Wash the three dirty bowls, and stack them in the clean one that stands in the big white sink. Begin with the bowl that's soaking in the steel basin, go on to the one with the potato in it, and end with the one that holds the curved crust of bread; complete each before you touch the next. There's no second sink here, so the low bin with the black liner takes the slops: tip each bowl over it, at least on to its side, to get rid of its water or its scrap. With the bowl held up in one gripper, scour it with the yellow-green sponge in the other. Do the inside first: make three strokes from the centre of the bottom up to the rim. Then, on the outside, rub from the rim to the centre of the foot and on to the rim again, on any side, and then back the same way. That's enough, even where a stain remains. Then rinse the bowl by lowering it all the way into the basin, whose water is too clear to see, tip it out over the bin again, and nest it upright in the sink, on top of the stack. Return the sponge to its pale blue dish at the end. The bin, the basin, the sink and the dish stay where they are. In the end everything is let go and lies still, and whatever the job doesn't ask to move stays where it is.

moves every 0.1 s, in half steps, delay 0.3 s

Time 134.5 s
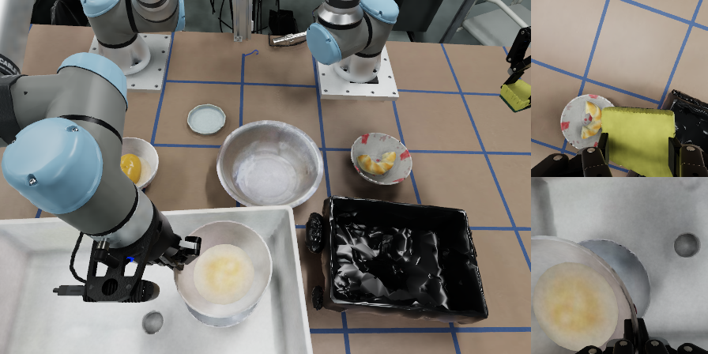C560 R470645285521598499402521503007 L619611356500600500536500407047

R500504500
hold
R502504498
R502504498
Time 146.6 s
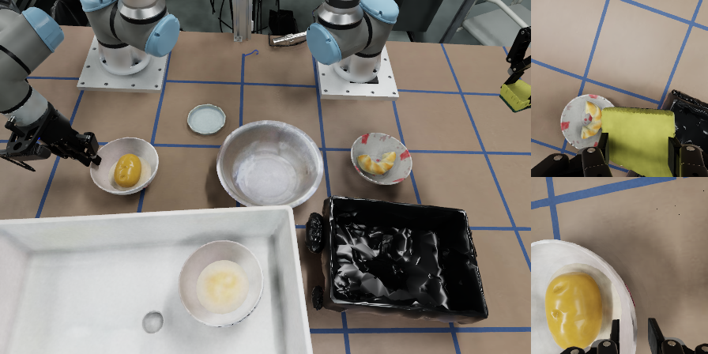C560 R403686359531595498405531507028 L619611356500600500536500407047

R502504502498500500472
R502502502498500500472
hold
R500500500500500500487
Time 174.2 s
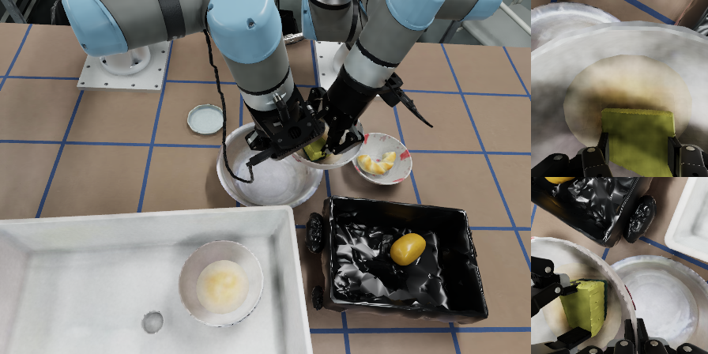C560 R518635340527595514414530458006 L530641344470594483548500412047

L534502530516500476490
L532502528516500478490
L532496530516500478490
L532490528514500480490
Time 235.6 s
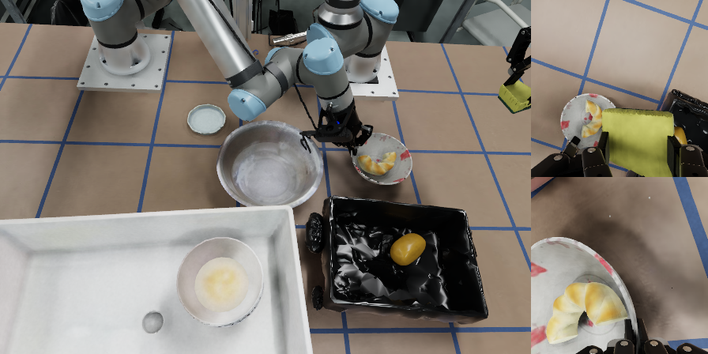C560 R570690376545588484417547529006 L619611356499600500536500407047

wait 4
R498496500
R498490500
R500478500
R500466500
R500456500
R502446498
R504442498
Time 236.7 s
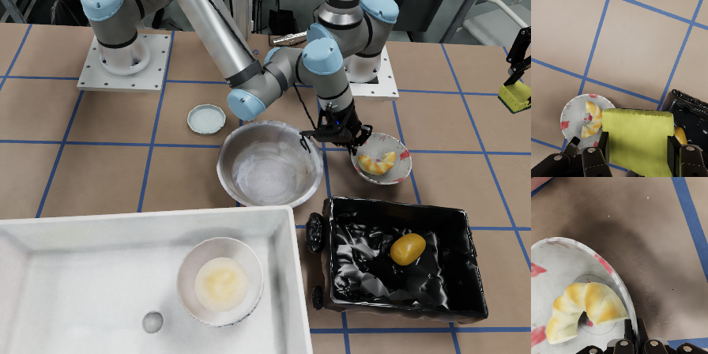C560 R570690376544588485417547529006 L619611356499600500536500407047

R504448498
R504448498
R504448498
R504444498
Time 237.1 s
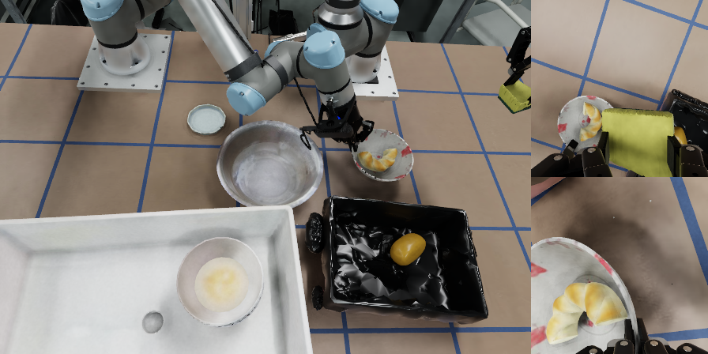C560 R569686377544588485416547529006 L619611356499600500536500407047

R504442498
R504440498
R504448498
R504448498
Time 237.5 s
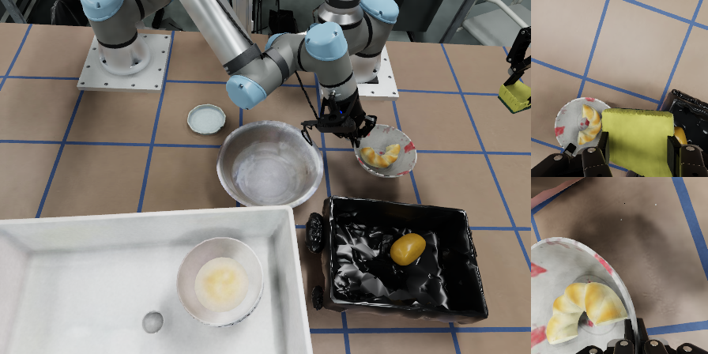C560 R569681377544588485416547529006 L619611356499600500536500407047

R504448498
R504444498
R506442498
R506440498
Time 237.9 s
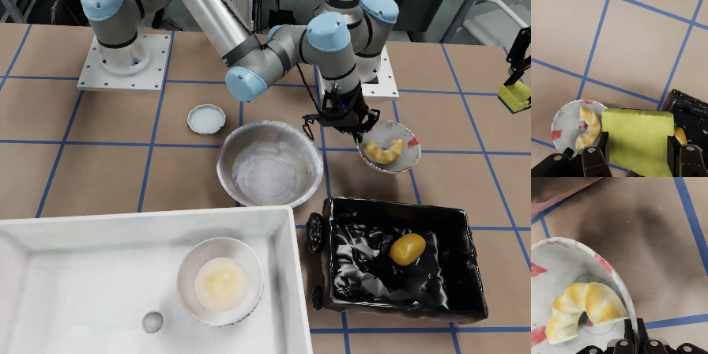C560 R569676376544588485416547529006 L619611356499600500536500407047

R504448500
R504460500
R504470500
R504480500
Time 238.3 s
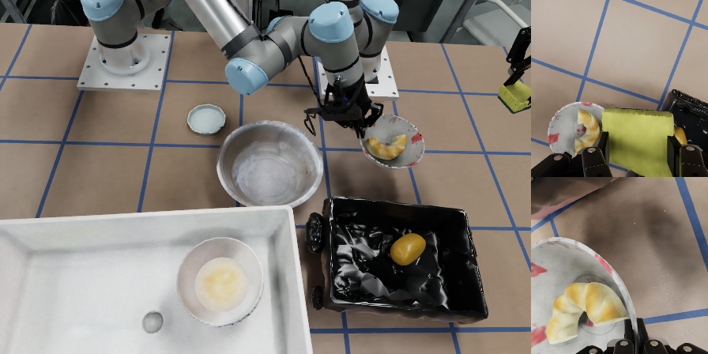C560 R570670376544588485416547529006 L619611356499600500536500407047

R504484500
R504486500
R504488500
R504488500
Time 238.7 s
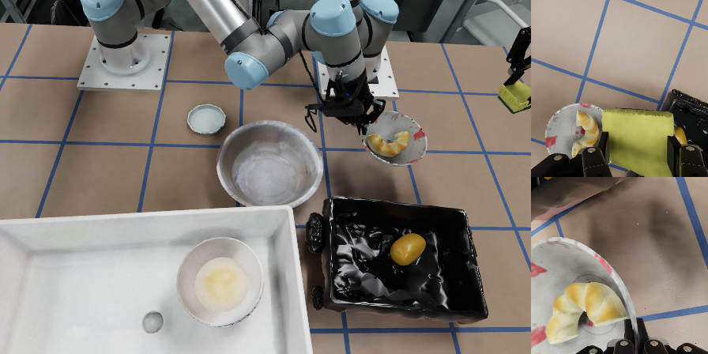C560 R569667376544588485416547529006 L619611356499600500536500407047

R504490500
R504492500
R502496500
hold
hold
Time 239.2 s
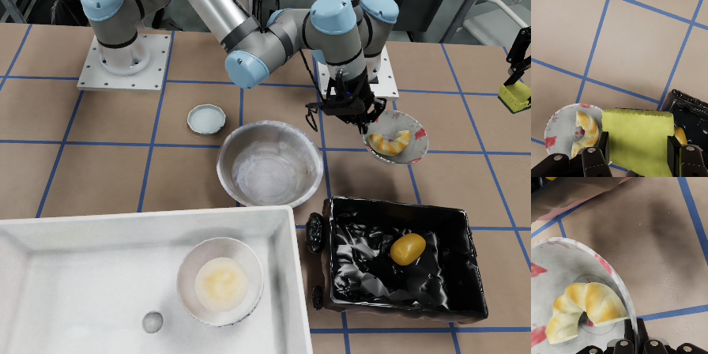C560 R570666376544588485417547529006 L619611356499600500536500407047

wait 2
R502498488
R508492456500496502494
R515480408502490502494
R519470354502484504494
R516458302502478504494
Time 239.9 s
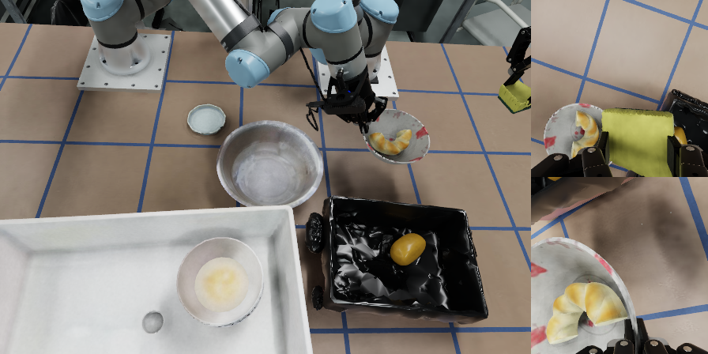C560 R570665376545588484417547529006 L619611356499600500536500407047

R506446262502474504494
R487436236502472502494
R484450292502478502494
R468448292502478500494
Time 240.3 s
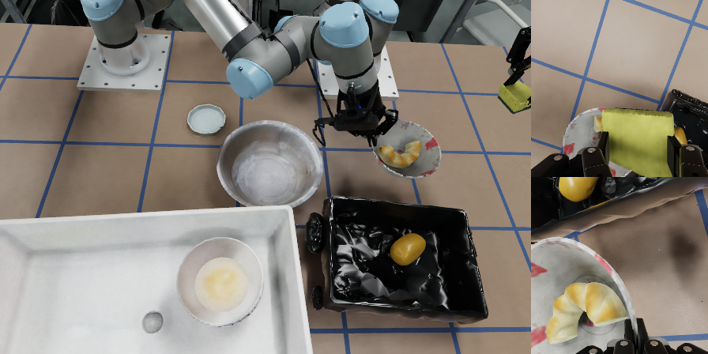C560 R573661361545589487415546524006 L619611356499600500536500407047

R454448300502478498494
R444446305502478498494
R440450325502480496494
R447462365500486496494
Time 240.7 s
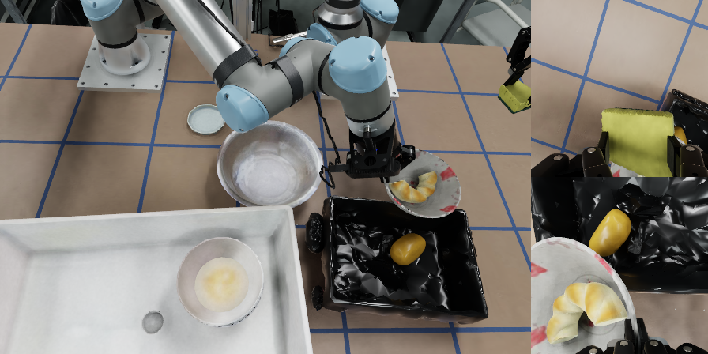C560 R571654333545589492412546515006 L619611356499600500536500407047

R461476410500490498494
R475490448
R486498472
R494504486
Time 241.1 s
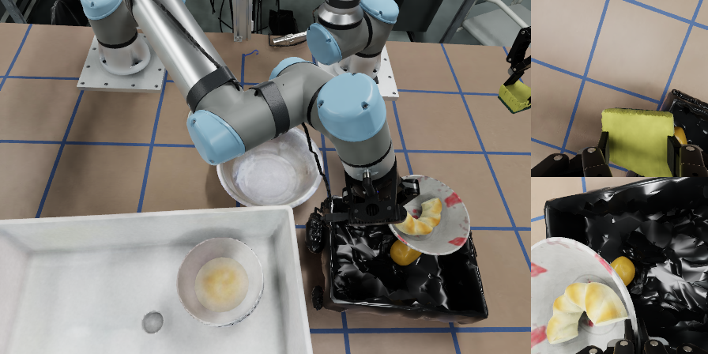C560 R565647312547588496412547508006 L619611356499600500536500407047

R496506492
R498506496
R498506498
R498506498
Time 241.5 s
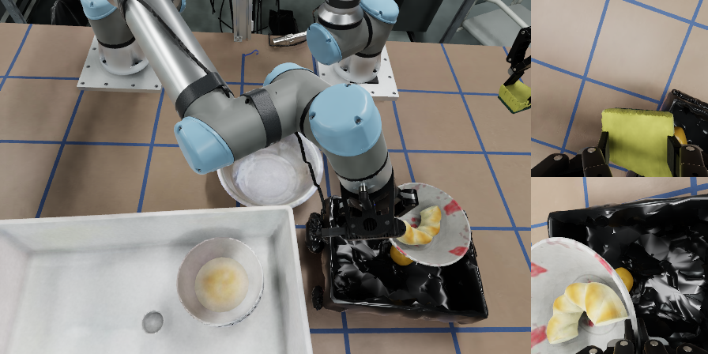C560 R563646307547588497412547506006 L619611356499600500536500407047

R498506498
R500506498
R500506500
R500506500
R500504500
R500504500
R500504500
R500504500
R500504500
R500504500
R500504500
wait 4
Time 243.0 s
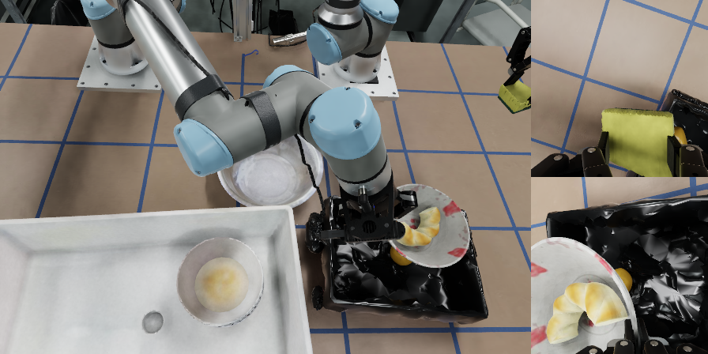C560 R563646307547588497412547506006 L619611356499600500536500407047

hold
R498492488488494508494
R498486478476488514494
R498486478476488514494
R502480476468486520494
R502478472462482522494
R504472466456480526494
R504468464452478530494
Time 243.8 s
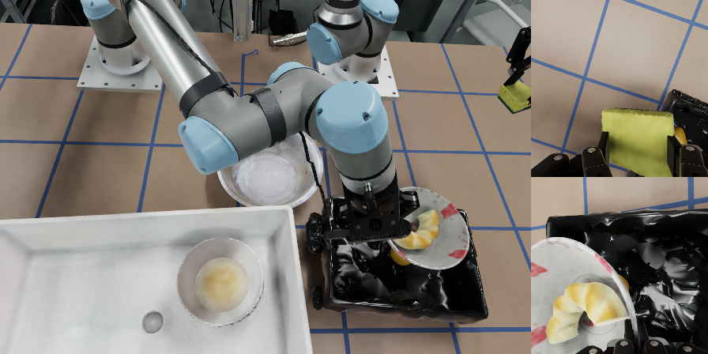C560 R562645305543590492410543499006 L619611356499600500536500407047

R506466464448476533494
R506464464448476533494
R508464466448476533494
R508462468448476533494
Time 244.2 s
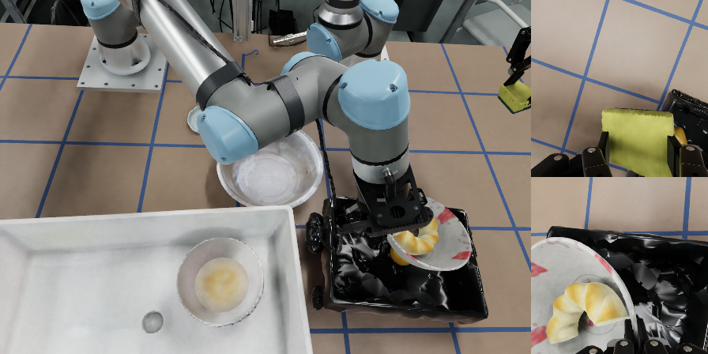C560 R562643301535592480406533487006 L619611356499600500536500407047

R510462470446476533494
R510462472446476533494
R512462476446476533494
R512466478448476533494
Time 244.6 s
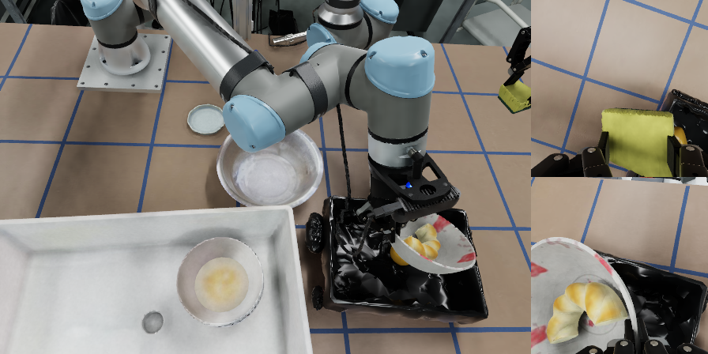C560 R563639297525590464405515472006 L619611356499600500536500407047

R512466482448476533494
R512466484448476533494
R514468488448476533494
R514468490448476535494
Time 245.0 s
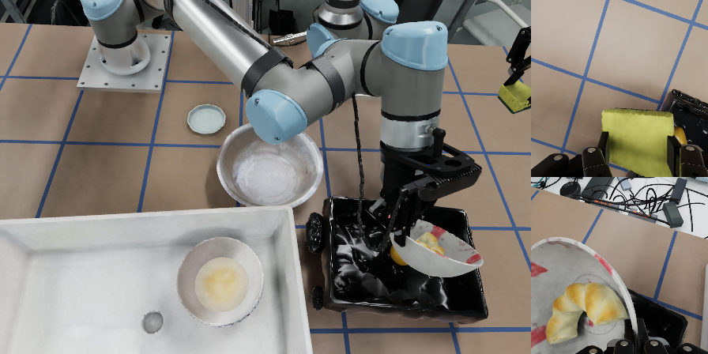C560 R564634293518582446408495461006 L619611356499600500536500407047

R516470494448476535494
R516470496448476535494
R516472500448476533494
R516474502448476533494
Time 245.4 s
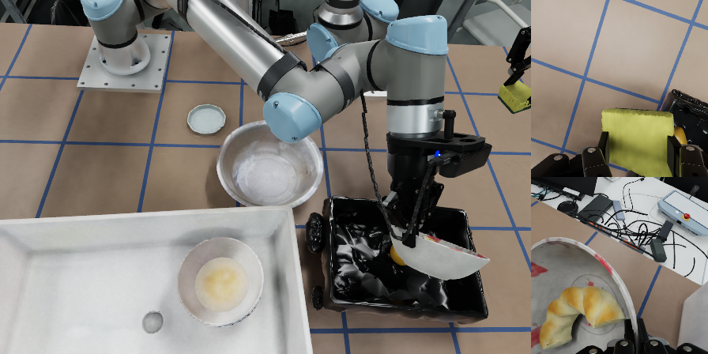C560 R566630291514571431415474455006 L619611356499600500536500407047

R516476506446476533494
R516476508446476533494
R516478512446476533494
R518480514448476533494
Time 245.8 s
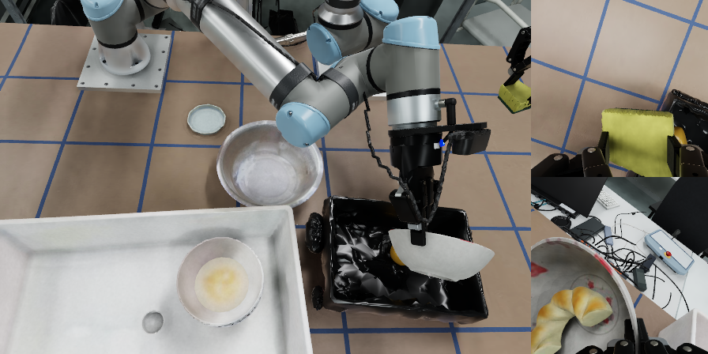C560 R568626291513555417426450455006 L619611356499600500536500407047

R516484516452480530494
R514488516458482526494
R512490514464484522494
R510492514470488518494
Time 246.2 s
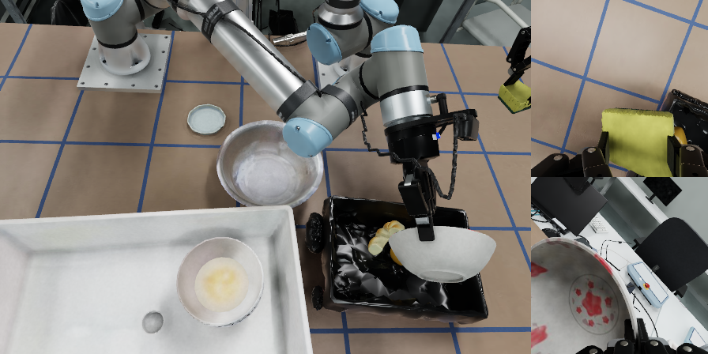C560 R570624291516539409437434460006 L619611356499600500536500407047

R508494512474488516494
R508496512478490514494
R506496510480490514494
R508498510482492512494
